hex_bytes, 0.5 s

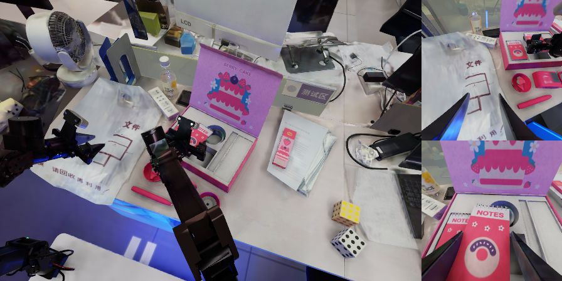R -63 651 409, 43 53 73, 87 -2 -49, 78. L -364 585 357, 47 64 60, 79 0 -61, 47. Camera 756, 0 85 52, 100 0 0

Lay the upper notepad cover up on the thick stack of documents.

854A9782E82580880E4D8800800800800800800752
